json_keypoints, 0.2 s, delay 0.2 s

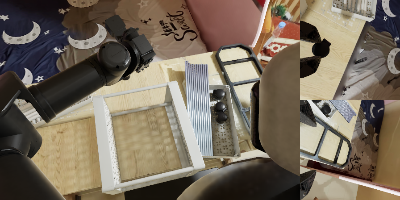R 367 -444 192, 73 32 -60, 37 -93 -4, 92. L 531 157 125, 37 18 -91, 41 -91 -2, 27. Camera 82 159 767, 44 -10 -89, -21 -98 0
{"right": {"points": [279.2, -482.3, 263.8, 346.3, -392.1, 193.7, 388.0, -496.4, 189.5]}, "left": {"points": [487.1, 135.6, 234.5, 540.8, 136.1, 124.7, 521.4, 178.8, 125.4]}}

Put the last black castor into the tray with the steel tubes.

{"left": {"points": [487.9, 75.5, 242.9, 536.0, 82.5, 132.8, 529.7, 101.5, 133.0]}}
